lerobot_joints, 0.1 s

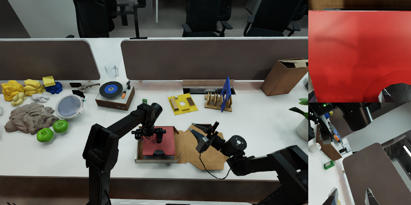R joints 19 96 22 78 -34 -62, 335 -85 188, 59 80 9, 31 -33 89, 30. L joints -29 113 88 -63 -2 -29, 332 123 66, 0 0 -100, 2 -100 0, 61. Camera -66 76 819, 66 3 -75, 2 -100 -2
{"right_j1.pos": 18.6, "right_j2.pos": 96.3, "right_j3.pos": 22.4, "right_j4.pos": 78.2, "right_j5.pos": -34.0, "right_j6.pos": -61.7, "right_grip.pos": 35, "left_j1.pos": -28.8, "left_j2.pos": 112.5, "left_j3.pos": 88.0, "left_j4.pos": -62.7, "left_j5.pos": -1.5, "left_j6.pos": -29.4, "left_grip.pos": 71}

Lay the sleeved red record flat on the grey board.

{"right_j1.pos": 18.0, "right_j2.pos": 95.5, "right_j3.pos": 22.2, "right_j4.pos": 77.2, "right_j5.pos": -31.9, "right_j6.pos": -59.3, "right_grip.pos": 35, "left_j1.pos": -28.8, "left_j2.pos": 112.5, "left_j3.pos": 88.0, "left_j4.pos": -62.7, "left_j5.pos": -1.5, "left_j6.pos": -29.3, "left_grip.pos": 24}
